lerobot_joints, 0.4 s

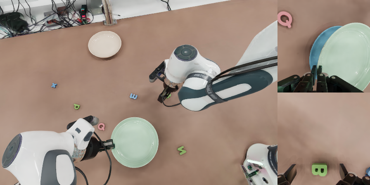R joints 24 22 13 -135 -12 156 11, 395 -207 12, 0 0 -100, 59 -81 0, 84. L joints -48 3 -21 -151 -85 170 15, 198 105 94, 0 -45 -89, -1 -89 45, 3. Camera 141 1 747, 38 -8 -92, -22 -98 0
{"right_j1.pos": 24.0, "right_j2.pos": 21.8, "right_j3.pos": 12.7, "right_j4.pos": -134.6, "right_j5.pos": -12.4, "right_j6.pos": 156.1, "right_j7.pos": 11.0, "right_grip.pos": 100, "left_j1.pos": -48.4, "left_j2.pos": 2.8, "left_j3.pos": -20.8, "left_j4.pos": -151.5, "left_j5.pos": -85.0, "left_j6.pos": 169.8, "left_j7.pos": 15.0, "left_grip.pos": 4}

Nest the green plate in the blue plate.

{"right_j1.pos": 23.9, "right_j2.pos": 21.1, "right_j3.pos": 12.8, "right_j4.pos": -135.2, "right_j5.pos": -12.3, "right_j6.pos": 156.0, "right_j7.pos": 11.0, "right_grip.pos": 100, "left_j1.pos": -49.7, "left_j2.pos": 4.9, "left_j3.pos": -20.7, "left_j4.pos": -150.2, "left_j5.pos": -86.9, "left_j6.pos": 171.3, "left_j7.pos": 14.9, "left_grip.pos": 0}
